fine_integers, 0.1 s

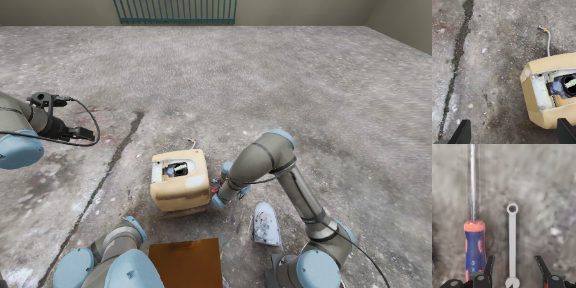R 492 -124 54, 0 0 -100, -89 -46 0, 44. L 375 447 706, 46 -2 -89, 2 -100 4, 87. Camera -57 -34 1191, 66 -2 -75, 0 -100 3
49240,-12380,5448,26805,-16372,-16,4383,37484,44725,70578,30199,375,7437,8747

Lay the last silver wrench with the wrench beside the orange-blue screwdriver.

49127,-12447,5615,26830,-16325,-18,4355,37485,44727,70581,30199,375,7437,8754
